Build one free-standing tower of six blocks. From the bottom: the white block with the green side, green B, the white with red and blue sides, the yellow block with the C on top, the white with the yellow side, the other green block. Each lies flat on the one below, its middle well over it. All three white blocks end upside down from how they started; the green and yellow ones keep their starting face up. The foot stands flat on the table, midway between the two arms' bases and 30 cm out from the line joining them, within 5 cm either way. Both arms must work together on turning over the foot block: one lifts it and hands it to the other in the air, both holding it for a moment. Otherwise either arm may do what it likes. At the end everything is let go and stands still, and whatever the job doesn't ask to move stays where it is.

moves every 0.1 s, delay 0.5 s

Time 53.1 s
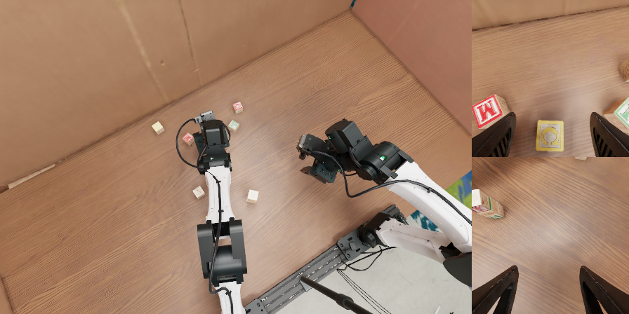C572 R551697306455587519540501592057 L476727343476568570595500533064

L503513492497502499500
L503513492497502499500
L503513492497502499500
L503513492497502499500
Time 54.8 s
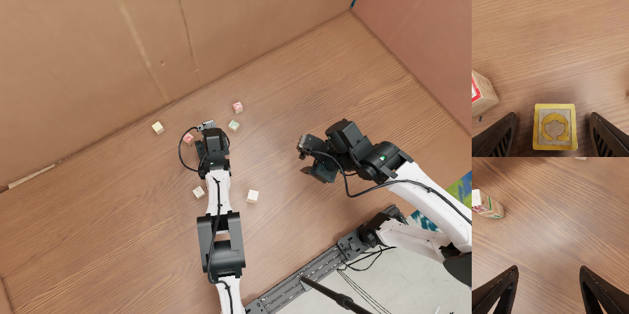C572 R551697306455587519540501592057 L477736340478571567595501531044

L500490502502500501490
L500481503503500501490
L502465500505501501490
L504448498506501501490
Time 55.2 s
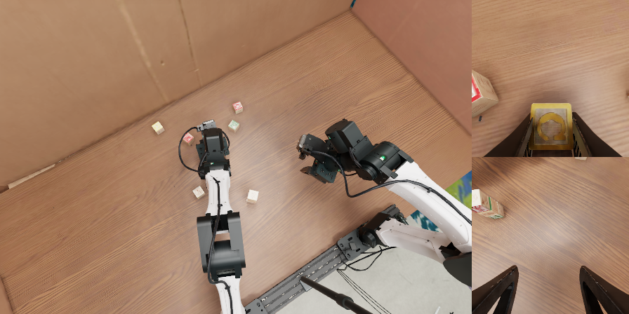C572 R551697306455587519540501592057 L477736340478571567595501530029

L511437486507504501490
L517429479509506501490
L527434463507510501490
L533443453505513501490
L539452445503515501490
L545456442502517501490
L547458440502518500490
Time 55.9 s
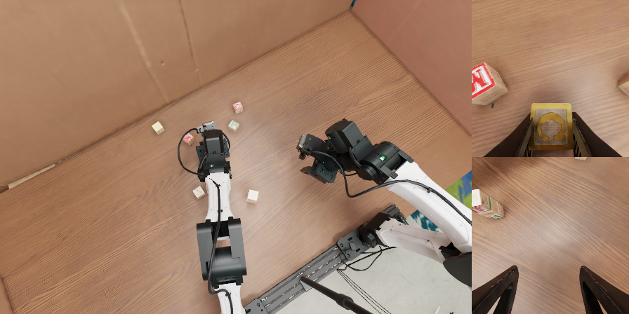C572 R551697306455587519540501592057 L478728334479571567596501529029

L546458440503519500490
L545460441503519500490
L545463440503520500490
L543470447503519499490
